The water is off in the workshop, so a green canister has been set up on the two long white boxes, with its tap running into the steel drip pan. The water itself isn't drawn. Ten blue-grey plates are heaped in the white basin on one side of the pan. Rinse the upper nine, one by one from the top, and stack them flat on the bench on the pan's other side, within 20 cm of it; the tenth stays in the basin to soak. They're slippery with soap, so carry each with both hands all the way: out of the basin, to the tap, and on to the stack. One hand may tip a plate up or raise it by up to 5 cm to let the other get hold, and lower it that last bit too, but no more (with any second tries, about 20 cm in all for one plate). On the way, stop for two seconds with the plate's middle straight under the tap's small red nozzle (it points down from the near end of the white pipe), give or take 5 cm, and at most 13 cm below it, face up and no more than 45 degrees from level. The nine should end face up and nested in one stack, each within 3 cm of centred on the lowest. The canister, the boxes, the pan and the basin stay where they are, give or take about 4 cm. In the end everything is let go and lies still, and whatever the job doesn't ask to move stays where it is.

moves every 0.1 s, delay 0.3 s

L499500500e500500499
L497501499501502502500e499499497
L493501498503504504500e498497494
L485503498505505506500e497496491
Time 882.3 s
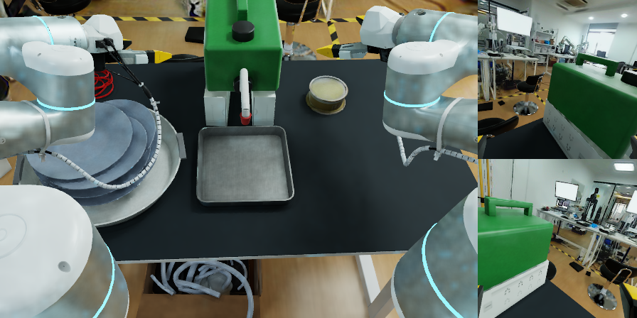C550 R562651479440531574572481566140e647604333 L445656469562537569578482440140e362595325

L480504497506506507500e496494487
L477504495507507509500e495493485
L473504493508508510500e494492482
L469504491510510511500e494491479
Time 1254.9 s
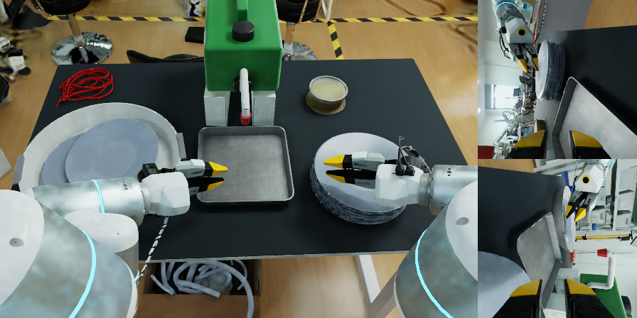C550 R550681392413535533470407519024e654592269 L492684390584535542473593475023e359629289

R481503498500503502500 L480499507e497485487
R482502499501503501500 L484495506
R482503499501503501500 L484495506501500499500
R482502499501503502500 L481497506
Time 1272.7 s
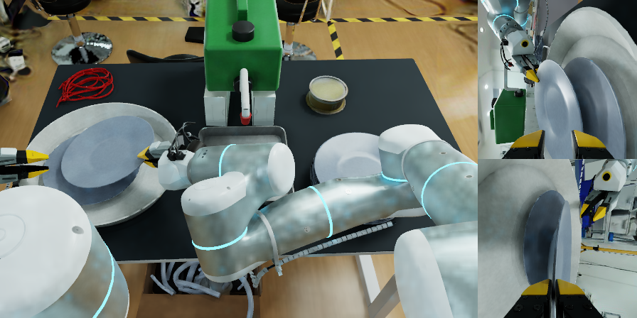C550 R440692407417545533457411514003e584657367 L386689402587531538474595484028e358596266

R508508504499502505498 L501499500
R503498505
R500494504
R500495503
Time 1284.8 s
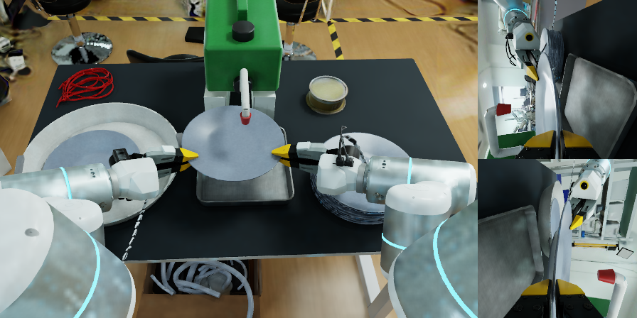C550 R520682403408525531476403507003e653623291 L476681400584531544473595485004e358623275

R506500500499500501498 L506499498
R506500500 L506499498
R506500501 L507500498
R506501501 L506500498
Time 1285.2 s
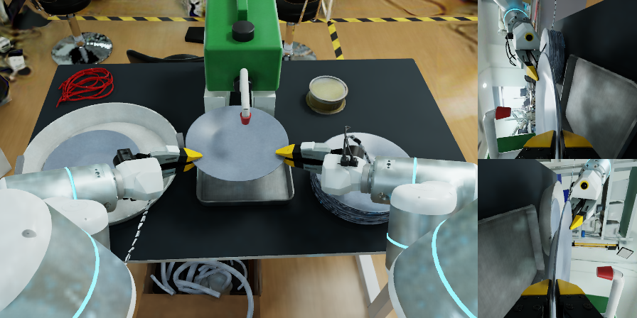C550 R522682403408525531476403507003e654622289 L478681400584531544473595485004e358624277

R506501500 L506500498
R506500500 L506500498
R506500500 L507500498
R506500501 L506499498
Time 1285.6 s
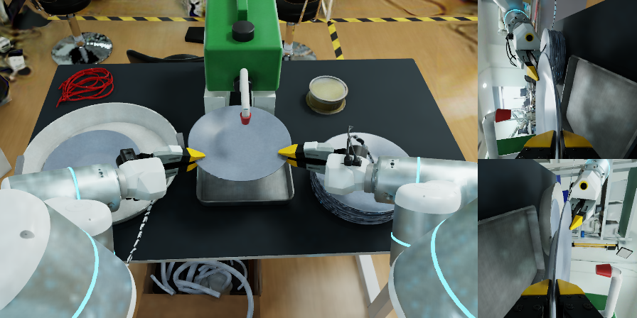C550 R524682403408525530477403508003e654620288 L480681400584531544473595485004e359625279

R506500500 L506500498
R506500500 L506500498
R504500500 L505500498
R502500501 L503500498
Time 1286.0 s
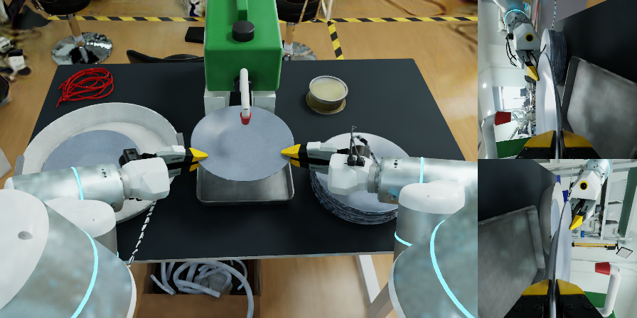C550 R526681403408525530477403508003e654619287 L481681400584531544473595485004e359626280

L502500498
R502500501 L502500498
R502501501 L502500498
R502501501 L502500498
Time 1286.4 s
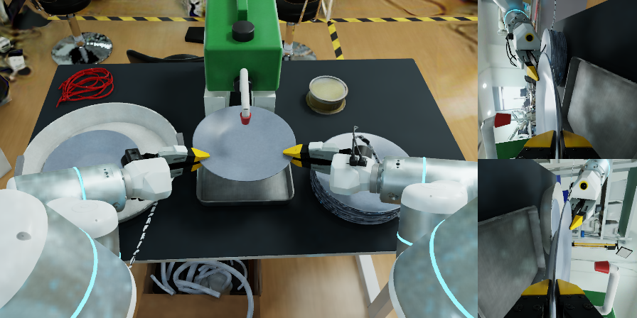C550 R527681403408525530477403508003e654618286 L482681399584531544473595485004e359627281

L502500499
hold
hold
hold
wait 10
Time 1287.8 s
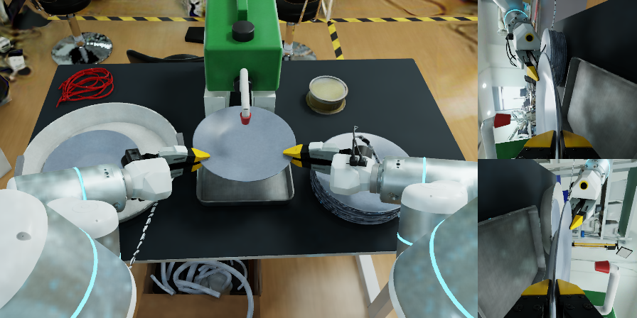C550 R527681403408525530477403508003e654618286 L482681399584531544473595485004e359627281

hold
hold
hold
hold
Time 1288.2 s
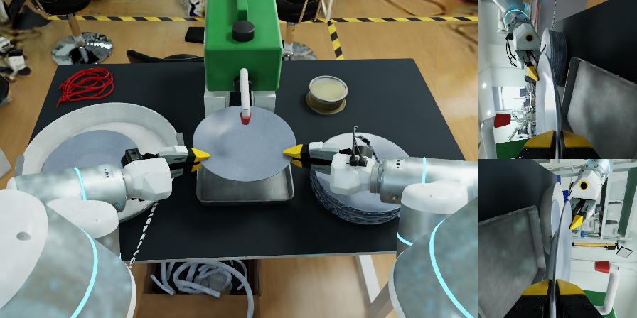C550 R527681403408525530477403508003e654618286 L482681399584531544473595485004e359627281

hold
hold
hold
hold
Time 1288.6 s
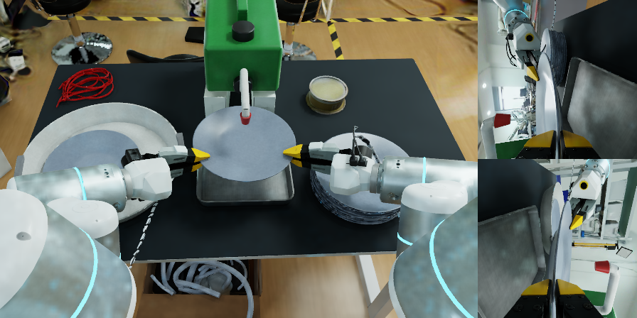C550 R527681403408525530477403508003e654618286 L482681399584531544473595485004e359627281

hold
hold
hold
hold
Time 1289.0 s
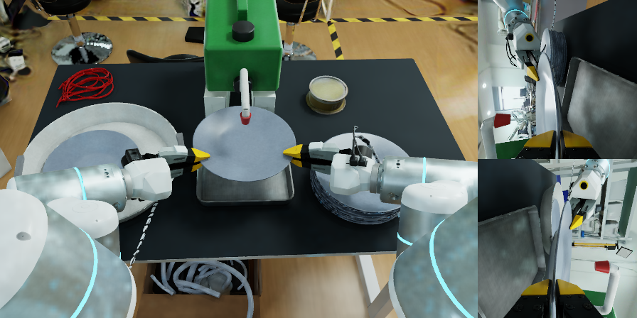C550 R527681403408525530477403508003e654618286 L482681399584531544473595485004e359627281

hold
hold
hold
R507500500 L507500498
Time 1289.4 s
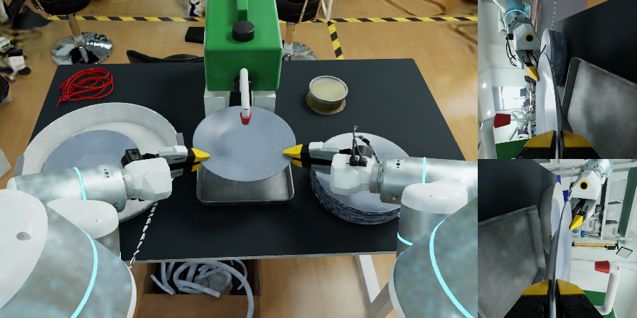C550 R527681403408525530477403508003e655618286 L482681399584531544473595485004e359627281

R513500499 L513500497
R517500498 L517500496
R517501499500500500498 L518500497500500500497
R517501499 L517500497
R517501499 L518500497
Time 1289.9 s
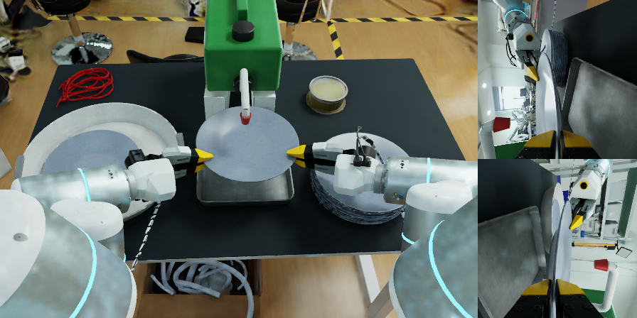C550 R529681402408525530477403508003e655616284 L485681399584531545473595485004e359629283

R517501498 L518500497
R517501499 L518501497
R512501499 L513500497
R513501499 L513500497
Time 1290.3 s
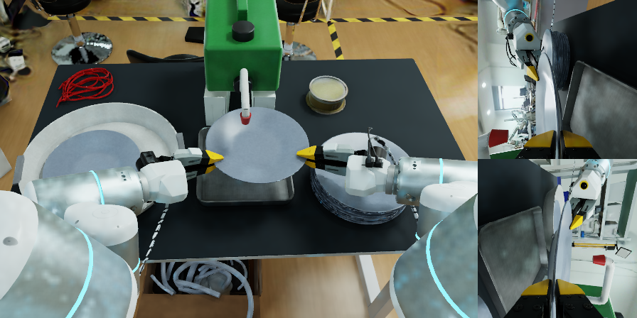C550 R535681401408525530477403507003e655612280 L491681398584531545473595485004e361633289

R515500499500500500498 L514500497500500499497
R517500499 L517500497
R517501499 L517501497
R517502499500500500498 L518501497500500500497
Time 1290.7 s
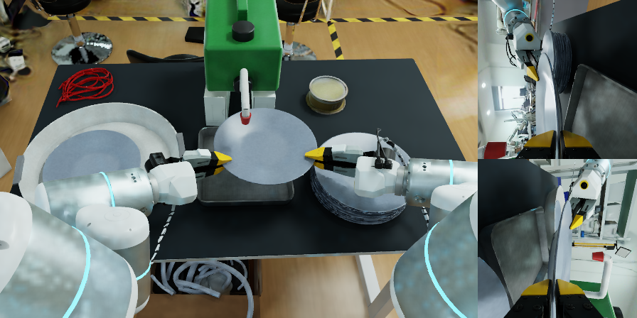C550 R540682401408525529477403507003e655609277 L496681397584531545473595485004e362637294

R518502499 L518501497
R518501499 L518500497501500499497
R517501499 L518500497e510516513
R513501499499500500498 L513501498
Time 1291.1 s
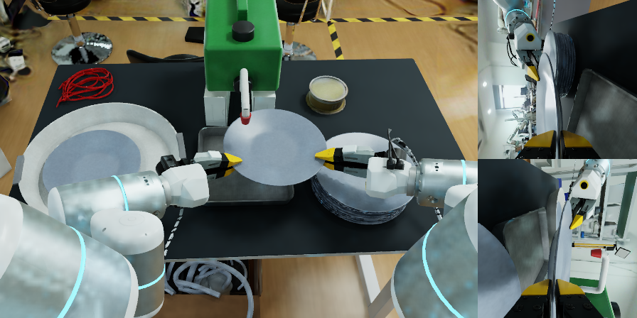C550 R546682400407525529476403507003e655605275 L502681396583530546474595484004e365643299

R513501499e500490498 L513502498
R515501499 L514501497
R516501499 L517501497500500499497
R517502498500500500498 L517501497
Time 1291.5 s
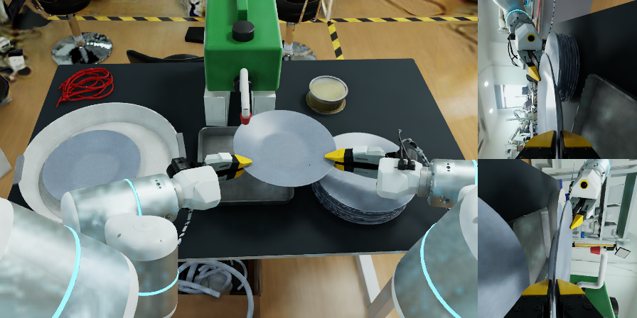C550 R551682400407525528476403507003e655602273 L507681395583529547475596485003e369649304

R517501498 L517501497
R517501499 L517500497501500499497
R518501499500500499498 L518500497
R518501499 L517501497
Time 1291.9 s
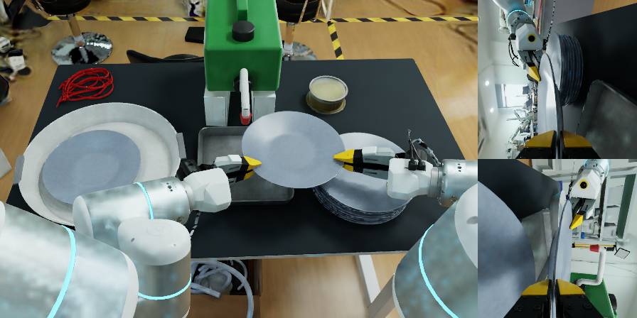C550 R556682399407525527476403507003e655599271 L512681394583529547476596485003e373654309

R517501499499500500498 L517500497
R518501499 L517499498500500500497
R518502498 L518499498
R518502498499500500498 L519499497
